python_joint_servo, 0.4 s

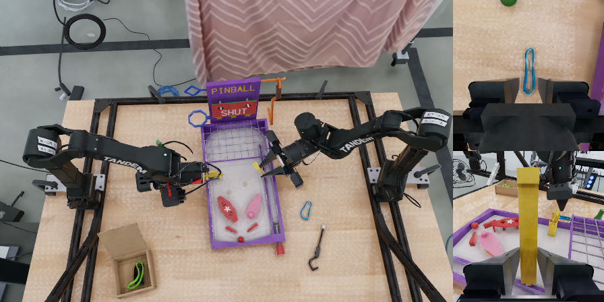R joints -25 95 29 39 -46 155, 48 -76 98, -37 87 -33, 90 42 8, 22. L joints 1 94 55 -53 -16 82, 53 199 46, 27 4 -96, 14 -99 0, 26. Camera -312 22 997, 43 1 -90, -2 -100 -2
right.servo_j([-0.442, 1.664, 0.506, 0.673, -0.800, 2.697])
right.gripper.move(0.022)
left.servo_j([0.021, 1.645, 0.968, -0.926, -0.278, 1.440])
left.gripper.move(0.026)

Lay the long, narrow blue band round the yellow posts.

right.gripper.move(0.019)
left.servo_j([0.024, 1.650, 0.954, -0.899, -0.277, 1.459])
